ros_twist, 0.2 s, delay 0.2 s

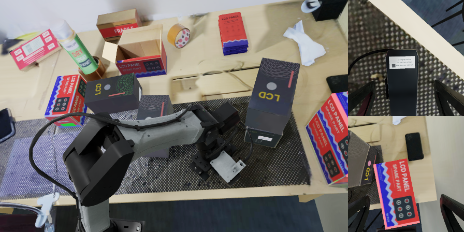R 279 -363 307, 45 -1 -89, -2 -100 1, 98. L 205 -3 15, -22 -21 -95, -72 69 2, 84. Camera 11 -10 705, 47 20 -86, 9 -98 -18

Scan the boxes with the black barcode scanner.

right_twist: {linear: {x: 0.000, y: 0.000, z: 0.000}, angular: {x: 0.00, y: 0.00, z: 0.00}}
right_gripper: {position: 0.098}
left_twist: {linear: {x: 0.015, y: 0.016, z: 0.183}, angular: {x: -0.01, y: -0.02, z: 0.02}}
left_gripper: {position: 0.089}
